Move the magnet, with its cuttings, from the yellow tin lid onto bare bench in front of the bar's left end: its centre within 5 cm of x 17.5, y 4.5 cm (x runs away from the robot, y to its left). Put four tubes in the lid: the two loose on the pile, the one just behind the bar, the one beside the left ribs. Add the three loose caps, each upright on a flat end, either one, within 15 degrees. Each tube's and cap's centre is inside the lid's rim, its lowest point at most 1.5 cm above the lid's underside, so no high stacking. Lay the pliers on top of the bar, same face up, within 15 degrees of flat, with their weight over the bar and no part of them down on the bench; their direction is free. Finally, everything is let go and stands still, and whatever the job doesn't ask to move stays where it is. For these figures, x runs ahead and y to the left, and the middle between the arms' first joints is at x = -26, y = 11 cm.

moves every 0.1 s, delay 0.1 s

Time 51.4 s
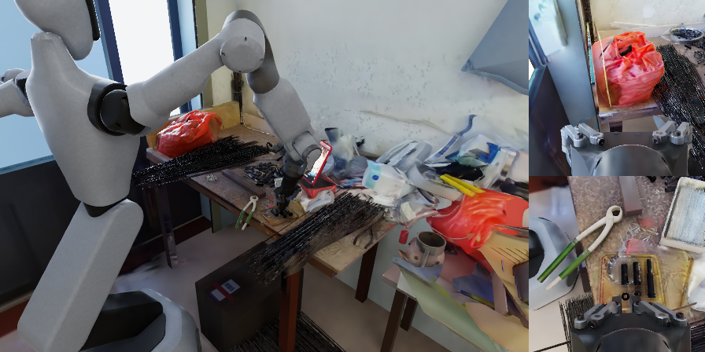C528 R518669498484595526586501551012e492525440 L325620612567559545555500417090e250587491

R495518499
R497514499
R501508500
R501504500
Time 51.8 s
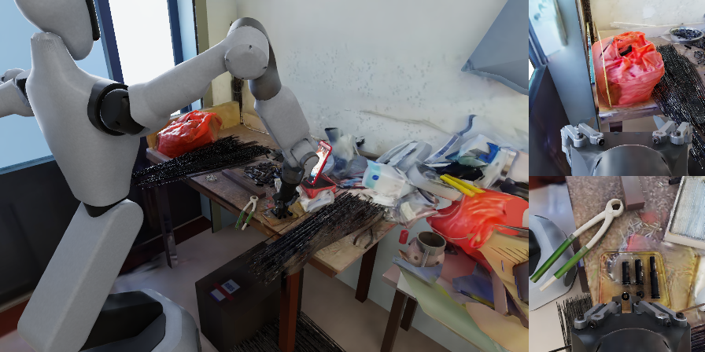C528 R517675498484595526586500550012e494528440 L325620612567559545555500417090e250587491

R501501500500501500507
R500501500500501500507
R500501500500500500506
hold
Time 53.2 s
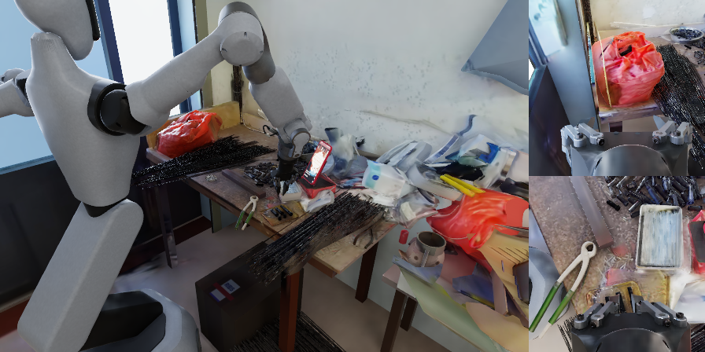C528 R518661515491596528596501527019e491522444 L325620612567559545555500417090e250587491

R495499569500518500500
R497500569499518500500
R495500568499518500500
R497500568499518499500e496499564
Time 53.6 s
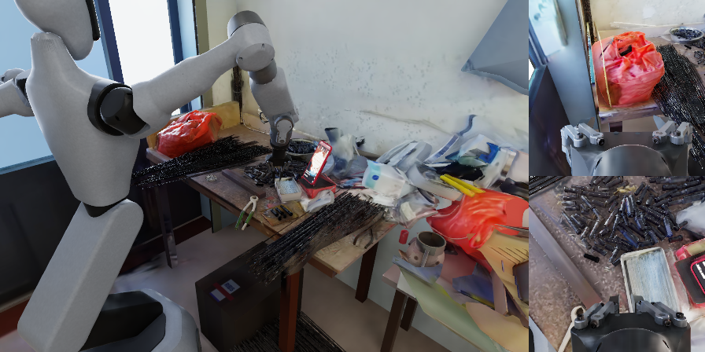C528 R516661543498596528600502499019e495527459 L325620612567559545555500417090e250587491

R497500567499518500500e490498569
R499500567499518499500
R500500566499518499500
R498501567499518499500
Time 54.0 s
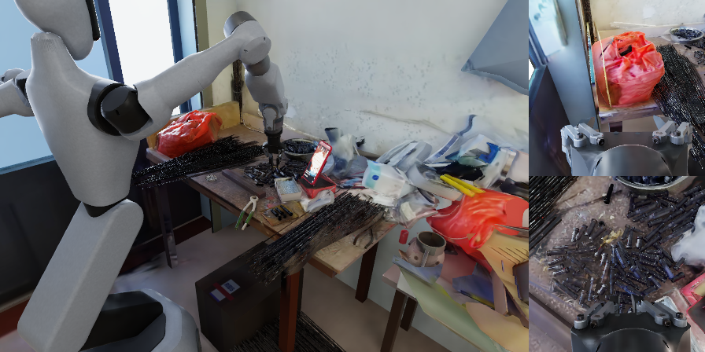C528 R515661569506596526596502471019e492528484 L325620612567559545555500417090e250587491

R499500569499518499500e478517563
R499504566499517500500e480525556
R501506563500517499500
R502515542500513499500
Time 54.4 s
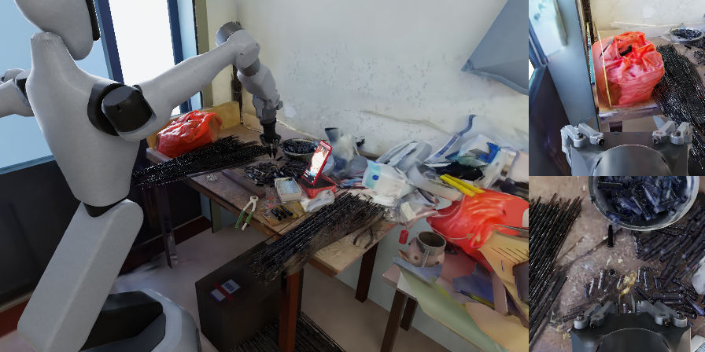C528 R514662595512597522585501447019e486537506 L325620612567559545555500417090e250587491

R499520526500507500500e506540512
R500515509500504501500
R500505504
R501498502
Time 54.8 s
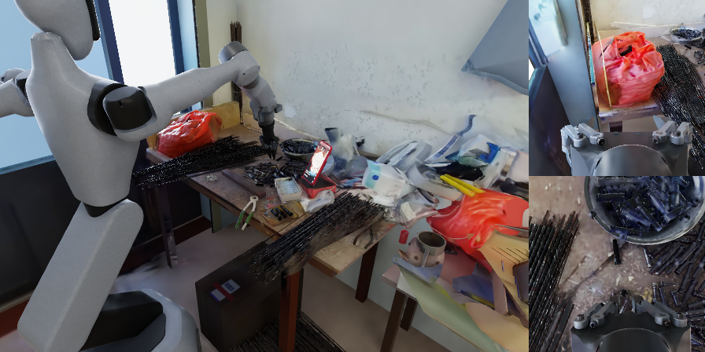C528 R514668604515597520579501439019e486549513 L325620612567559545555500417090e250587491

hold
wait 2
R500506501
R499514502
R499518501e508521497
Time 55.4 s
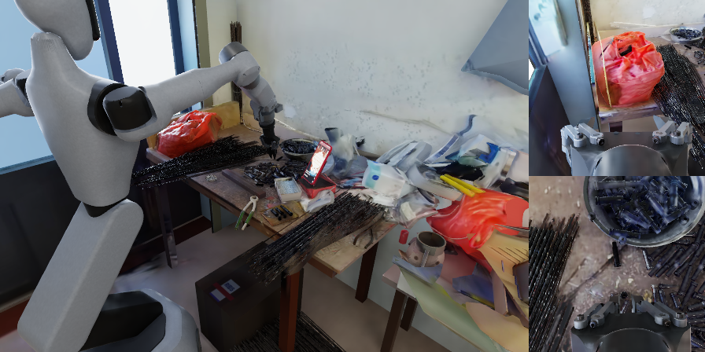C528 R515670605515597521579501438019e487551513 L325620612567559545555500417090e250587491

R498518500e510524494
R499513500
R499510501
R499506500
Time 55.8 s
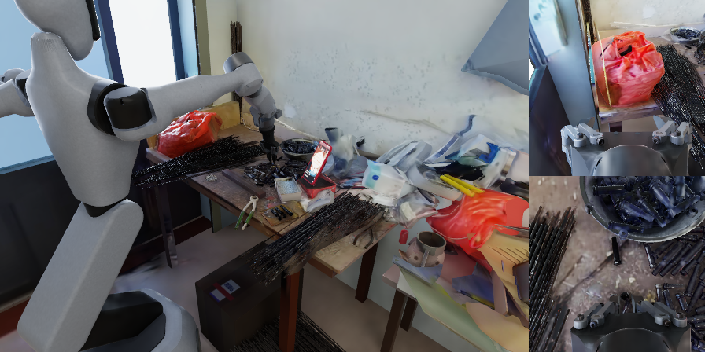C528 R515675605515597521579501438019e489557512 L325620612567559545555500417090e250587491

R498504500e506512494
R497503500500499500491e507513492
R497503500500499501491
R497502499500499500493
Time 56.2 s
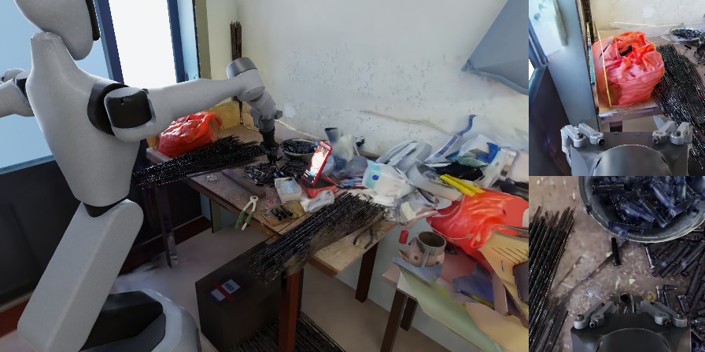C528 R515676605515597521579501439015e490560510 L325620612567559545555500417090e250587491

R498502499
R498502499
R498501499
R498501499
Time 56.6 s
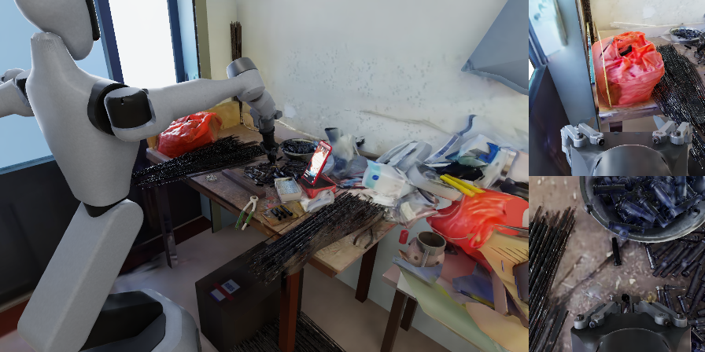C528 R515676605516596521579501439012e490560510 L325620612567559545555500417090e250587491

R498502499
R499502499
R499502499
R499502499
R499501499
R499501499
R499501499
hold
R499486499
R499471498499498500500
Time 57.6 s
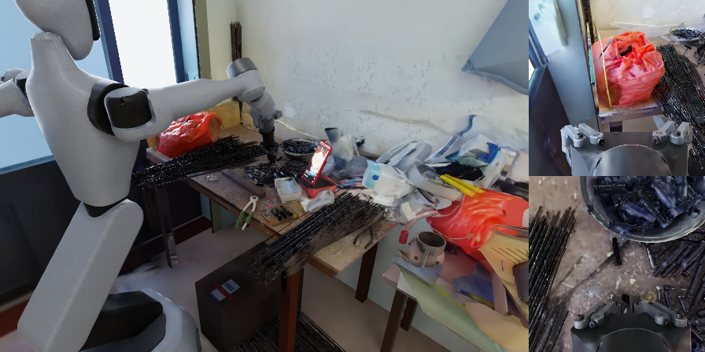C528 R515675605516596521579501439013e491559509 L325620612567559545555500417090e250587491

R498462478500490501500
R498460460501484501507e514451457
R506472442501483499500
R504483436500481498500
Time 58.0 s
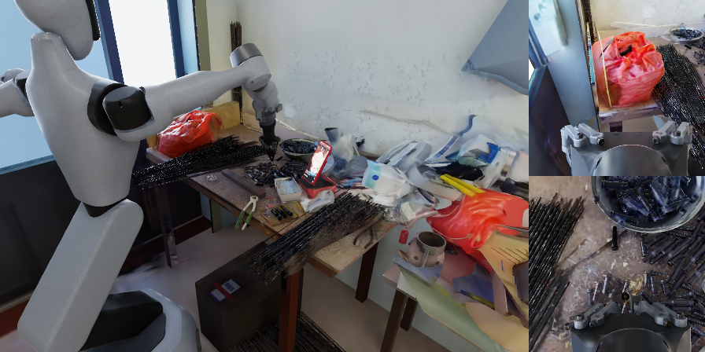C528 R514664593511597523588501453012e495548497 L325620612567559545555500417090e250587491

R501494431500481500500e512473440
R501494433501481500500
R502495434501482500500
R501496434501482500500e501487439
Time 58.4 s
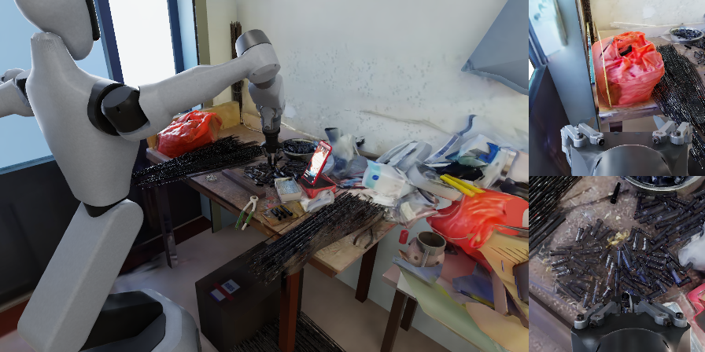C528 R513662561503597524599501483012e500538470 L325620612567559545555500417090e250587491

R501495435501481500500e495484443
R503494434501481499500
R504495434501482500500
R502495435502482500500
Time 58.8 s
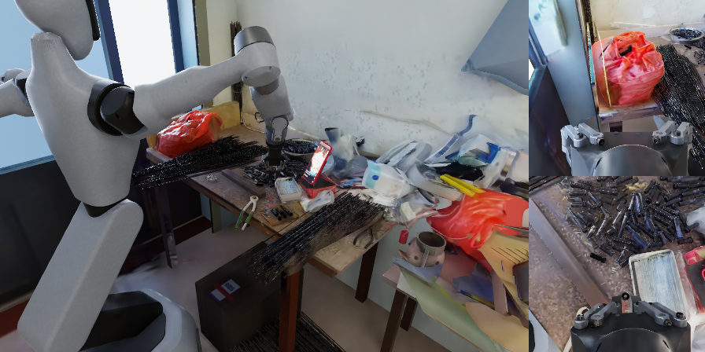C528 R512662537497597524600501509012e498534449 L325620612567559545555500417090e250587491

R504495436502482499500e481485454
R502496436501482500500e478478465
R506500435500483499500
R506505439501484499500
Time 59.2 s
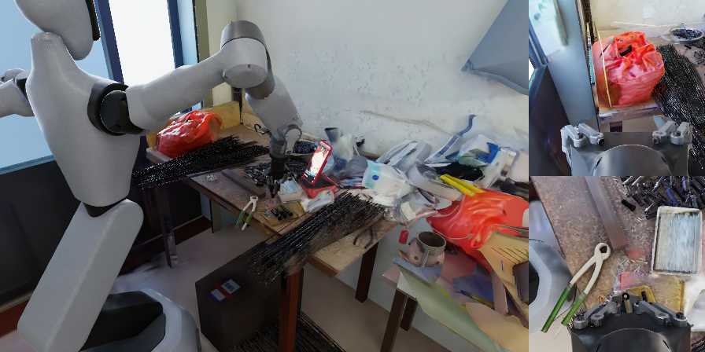C528 R512662510489597523593502536012e492531431 L325620612567559545555500417090e250587491

R505514459500489499500
R506520478500494499500
R505513494501497500500
R506503498
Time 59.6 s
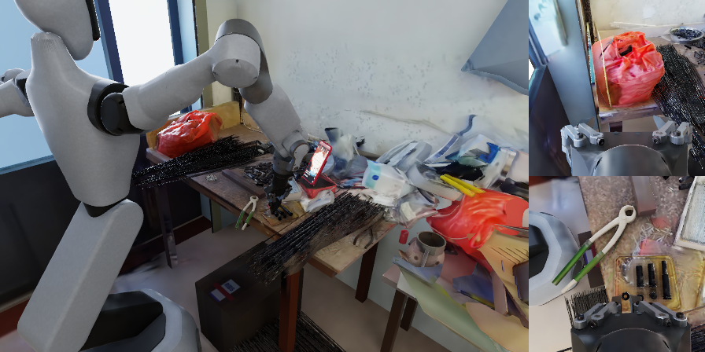C528 R511669495485597521587502550012e489530426 L325620612567559545555500417090e250587491

R508497503
R507497503
R507497503
R507497503
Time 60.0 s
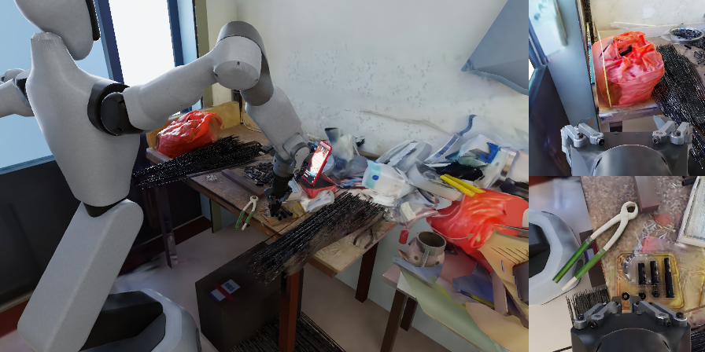C528 R511669494485597521587503550012e490530426 L325620612567559545555500417090e250587491

R505498502
R503498502
R502499501
hold
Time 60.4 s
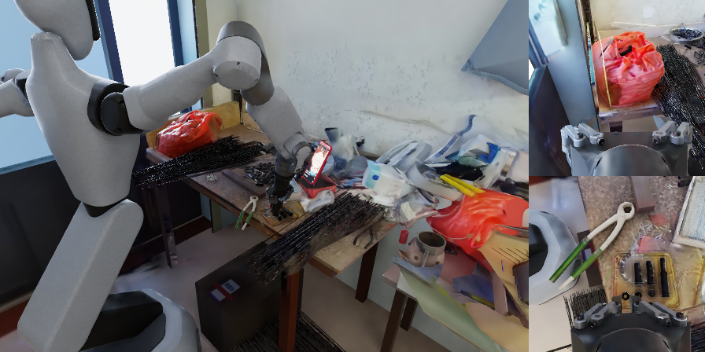C528 R512669495486597521587502550012e490531426 L325620612567559545555500417090e250587491

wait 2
R500508500
R501517500501499499500
R500518499
R499513499
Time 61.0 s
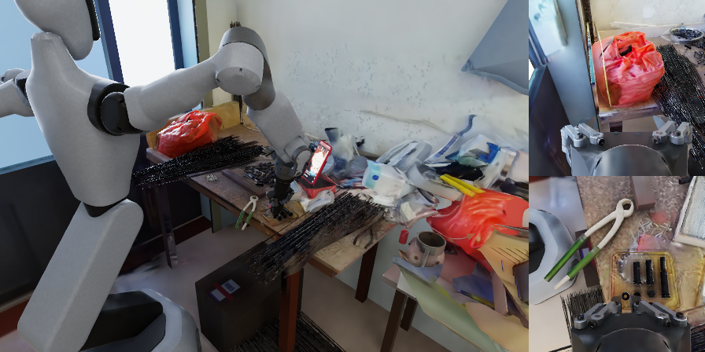C528 R513673495486597522586500551012e491533426 L325620612567559545555500417090e250587491

R501507500
R500504499
R501502499499501500514
R500501499499501500507
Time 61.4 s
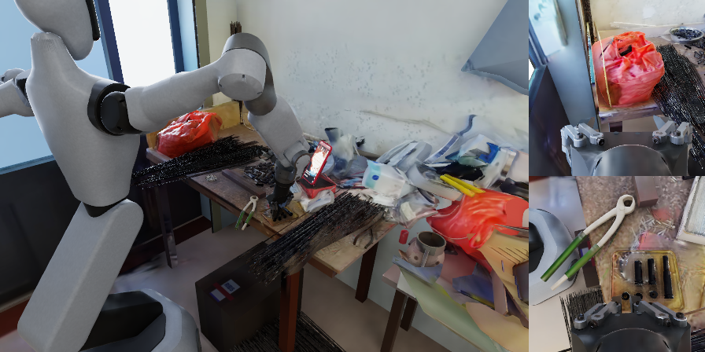C528 R513675495487597522586500551014e492536425 L325620612567559545555500417090e250587491

hold
hold
hold
hold
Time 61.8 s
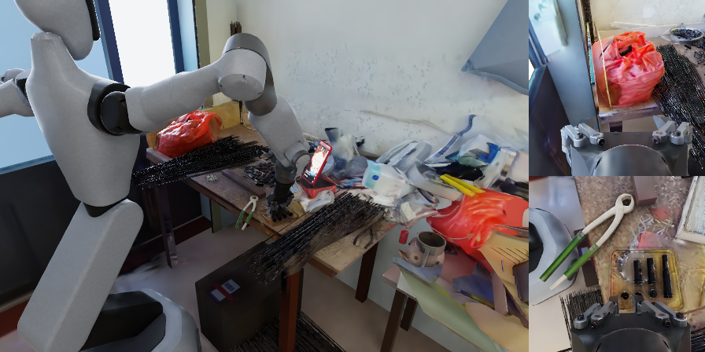C528 R513675495487597522586500550020e492535426 L325620612567559545555500417090e250587491

R499487500500499500500
R499473501500497499500
R497466522498491497500
R491468540496487496500
R486479558497484495500
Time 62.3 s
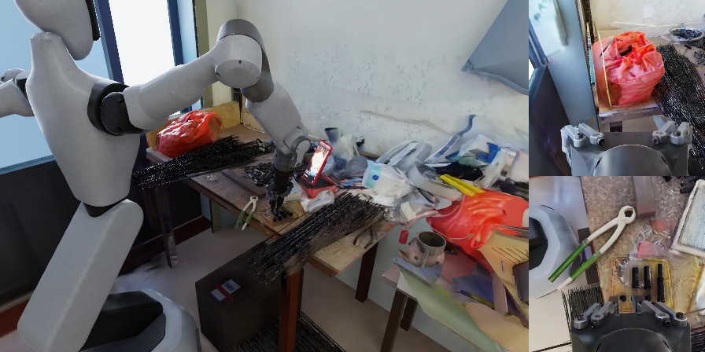C528 R512665500487598518583500556020e491529430 L325620612567559545555500417090e250587491

R485490563496483495500
R483498564495482495500
R485499565496483495500
R485501565496483495500e502499573
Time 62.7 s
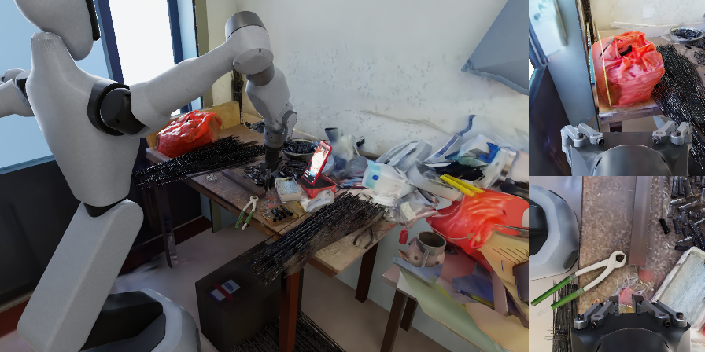C528 R506661524491599509567499574020e495527451 L325620612567559545555500417090e250587491

R486502565496483495500e497503572
R488505562496484495500
R489507559496485495500
R493515540497489496500
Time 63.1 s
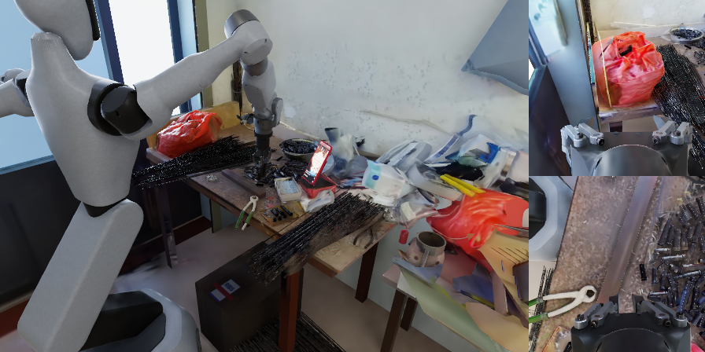C528 R500663551497600501546501589020e493528481 L325620612567559545555500417090e250587491

R497521524499493497500
R501515507499497499500
R500504504
R502498503
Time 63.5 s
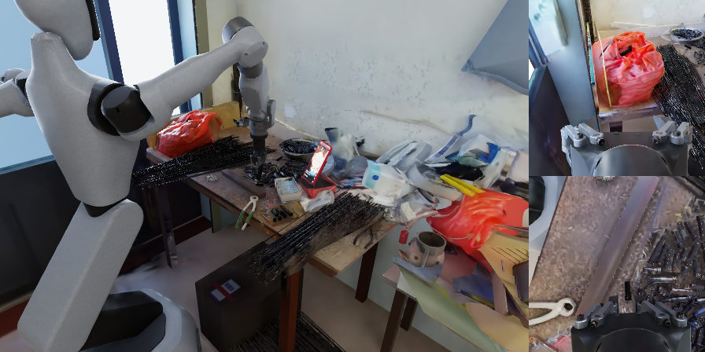C528 R499668557499600499540501592020e491531492 L325620612567559545555500417090e250587491

hold
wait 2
R501507500
R501515499500499499500
R500519498
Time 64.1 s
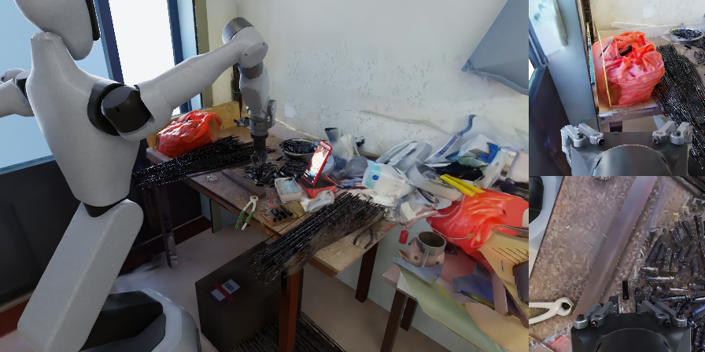C528 R499670557500600499540501592020e491532493 L325620612567559545555500417090e250587491

R500517499
R502513499
R501510500
R501505500
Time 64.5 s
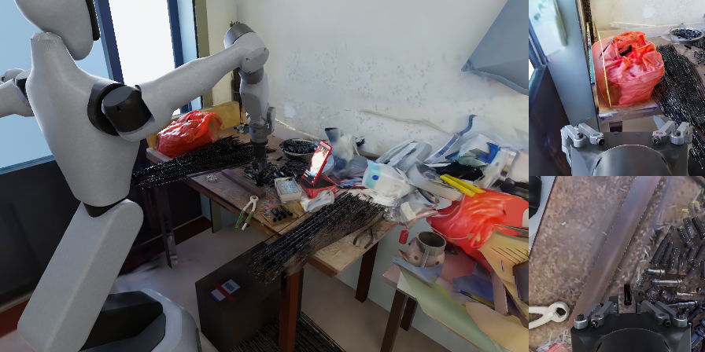C528 R499676557500600499539501592020e492535495 L325620612567559545555500417090e250587491

R501503500
R501501501501499500489
R500501501501499500489
R500501500500500500492
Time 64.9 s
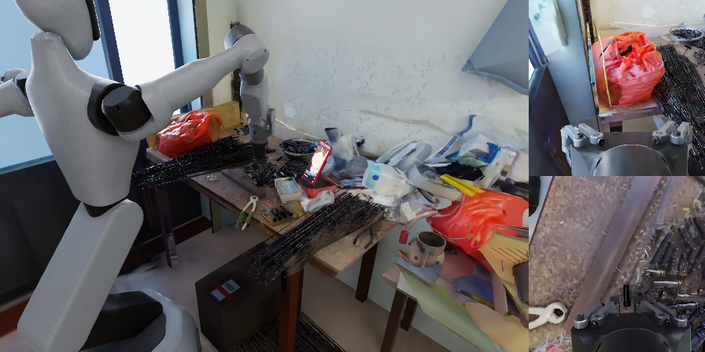C528 R499677557500600499538500592014e492536495 L325620612567559545555500417090e250587491

hold
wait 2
R500485498500501500500
R500470498500502500500
R505461480501510500500
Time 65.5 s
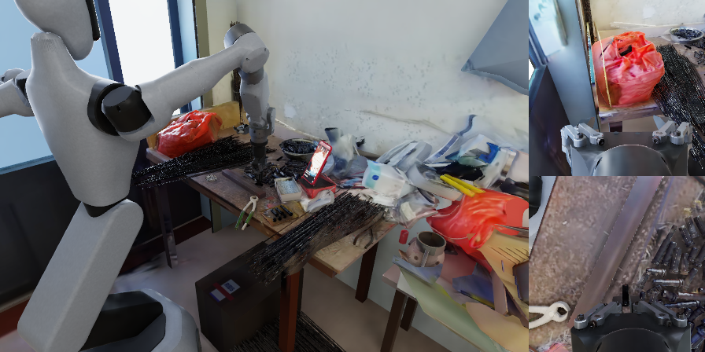C528 R499674556500600499539501592011e492534492 L325620612567559545555500417090e250587491

R508463459501517500500
R509477438500520501500
R507489434500519501500
R508498430500520501500
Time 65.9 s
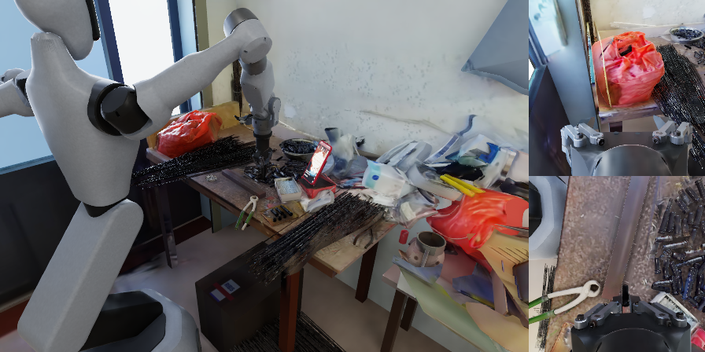C528 R503662539500600500560500580011e494526473 L325620612567559545555500417090e250587491

R508499431500520501500
R507504434500519501500
R507509438500519500500
R504518459500514500500
